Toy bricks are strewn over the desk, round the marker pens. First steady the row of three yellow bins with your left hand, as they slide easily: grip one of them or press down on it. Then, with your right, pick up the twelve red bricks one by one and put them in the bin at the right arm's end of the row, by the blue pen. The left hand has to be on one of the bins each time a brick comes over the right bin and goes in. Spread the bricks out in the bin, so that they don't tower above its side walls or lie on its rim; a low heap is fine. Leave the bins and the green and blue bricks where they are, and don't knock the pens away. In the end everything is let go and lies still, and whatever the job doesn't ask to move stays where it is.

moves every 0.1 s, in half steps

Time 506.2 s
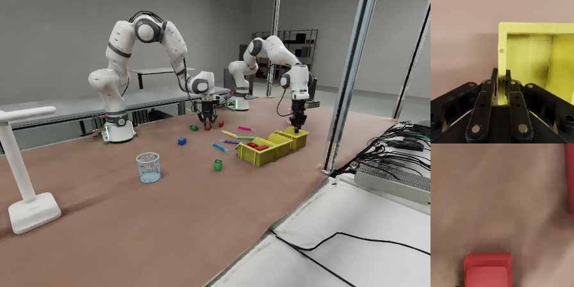C523 R491623606500600500595500470031e418477559 L619609548504599484421493439010e587501667

R504498501500500500469
R504498501500500500469
R503478501500500500469
R502458499
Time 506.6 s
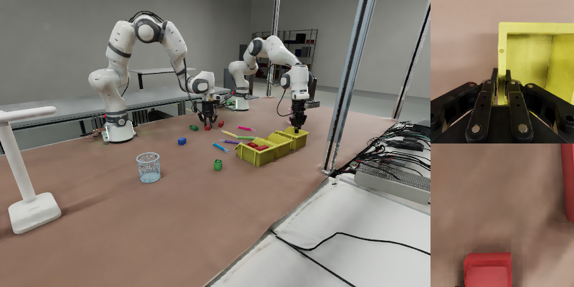C523 R491622607500600500595500470031e418477559 L619609548504599484421493439010e587501667

R505424488500502500490
R507394470498506501490
R523386423494512500490
R538388385491516499490
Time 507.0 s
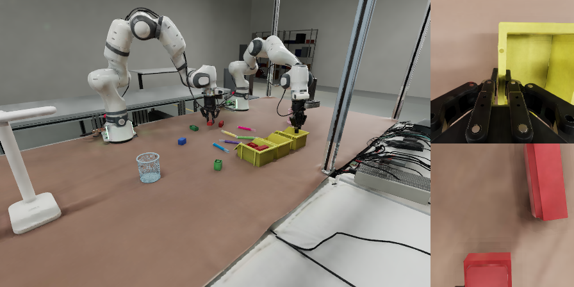C523 R496612603503600500594497466031e414474557 L619609548504599484421493439010e587501667

R551410353489520497490
R557430340491522499490
R561448339493522498490
R566456342495522497490
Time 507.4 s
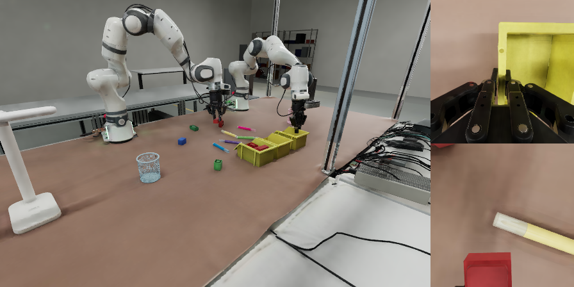C523 R508602579507600493588491454031e409470554 L619609548504599484421493439010e587501667

R569458345495520497490
R573460348495520497490
R575466349495520497490
R580474350495520497490
